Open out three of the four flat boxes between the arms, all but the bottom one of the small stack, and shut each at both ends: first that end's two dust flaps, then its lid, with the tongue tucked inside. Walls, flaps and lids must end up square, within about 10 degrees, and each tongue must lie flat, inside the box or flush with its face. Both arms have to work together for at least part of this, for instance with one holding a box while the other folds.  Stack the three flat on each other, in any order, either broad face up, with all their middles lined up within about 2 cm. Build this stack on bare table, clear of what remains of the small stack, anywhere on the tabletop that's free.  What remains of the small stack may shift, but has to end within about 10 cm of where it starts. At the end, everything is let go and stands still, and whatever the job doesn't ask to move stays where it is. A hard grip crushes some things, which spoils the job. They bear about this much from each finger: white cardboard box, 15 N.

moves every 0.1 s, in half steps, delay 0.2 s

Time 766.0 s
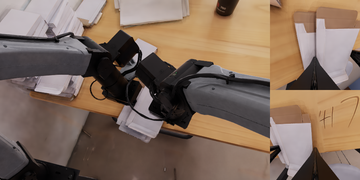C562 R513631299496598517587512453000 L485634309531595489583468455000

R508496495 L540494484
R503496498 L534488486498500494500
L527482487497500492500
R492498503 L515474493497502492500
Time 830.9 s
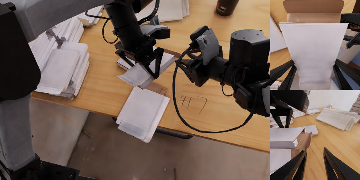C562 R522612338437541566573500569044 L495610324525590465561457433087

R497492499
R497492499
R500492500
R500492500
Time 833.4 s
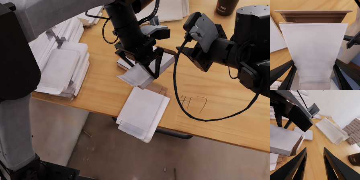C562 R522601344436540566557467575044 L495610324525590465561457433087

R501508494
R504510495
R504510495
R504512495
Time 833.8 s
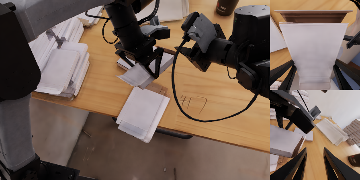C562 R521600343436540566557466575044 L495610324525590465561457433087

R503512493
R503514493
R501510494
R501506497
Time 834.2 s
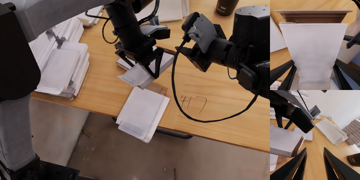C562 R521601343437540566557466575044 L495610324525590465561457433087

hold
hold
hold
hold
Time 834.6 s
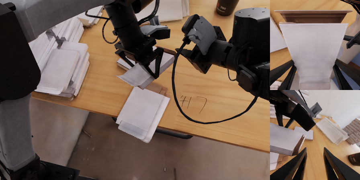C562 R521602343437541566557466575044 L495610324525590465561457433087

R508492495
R519484488
R522472474500500500464
R517466463500498500464
R513476473470516531485
R511490488441534564500
R508506497415550590500
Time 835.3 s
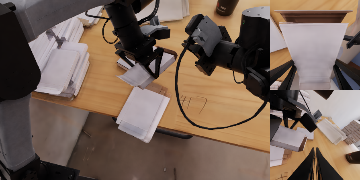C562 R522597338437540566557466575007 L495610324525590465561457433087

R509512499402558603500
R508512497396562609500
R509512499394564612500
R509512499392566613500
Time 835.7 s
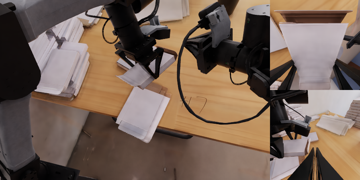C562 R523595338437539567576515563007 L495610324525590465561457433087

R507510500390566615500
R507508500392566613500
R507508500392566613500
R507508500392566613500
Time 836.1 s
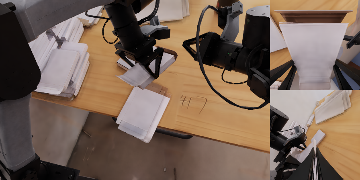C562 R523597337438539568559580509007 L495610324525590465561457433087

R508508502392566613500
R490500488420548584500
R473496477449530554500
R475494476472516527500
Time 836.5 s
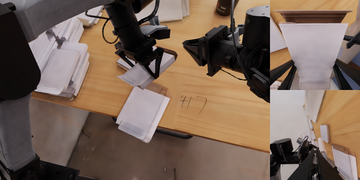C562 R523597337439539569514591461007 L495610324525590465561457433087

R475500494485510514500
R485512514490508506500
R490516518492508503500
R489520524494506502500
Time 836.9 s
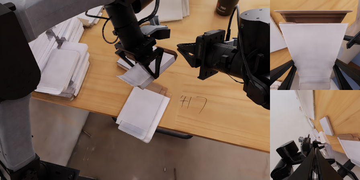C562 R519596333438539568496585448007 L495610324525590465561457433087

R488520529494504502500
R487518532
R489510531
R487506527
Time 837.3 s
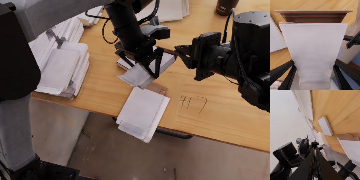C562 R517598334438540568495584446007 L495610324525590465561457433087

R487508527
R489510524
R494510520
R495508518
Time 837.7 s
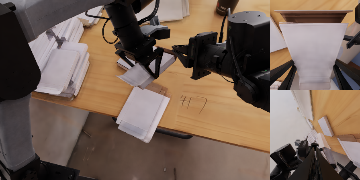C562 R516599335438541567495584445007 L495610324525590465561457433087

R496510517
R496512517
R495514515
R497514514
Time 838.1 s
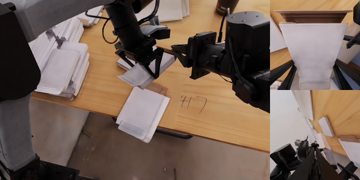C562 R516599336438540568495584446007 L495610324525590465561457433087

R497514514
R497516514
R497510514
R498500511
